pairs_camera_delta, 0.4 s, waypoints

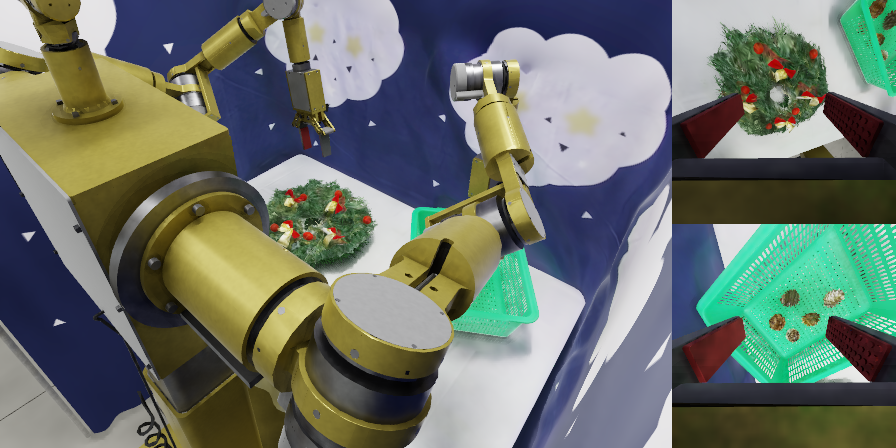R 328 7 970, 9 74 67, -73 51 -46, 82. L -48 -183 1092, 15 86 48, 57 32 -75, 82. Camera 813, 0 -76 -65

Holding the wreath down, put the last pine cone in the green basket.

R: position x=-4 y=-18 z=-3 rotation rx=+0.2 ry=-0.1 rz=+0.1 grip=+1 | L: position x=+0 y=+0 z=+0 rotation rx=-0.1 ry=-0.1 rz=+0.1 grip=+1
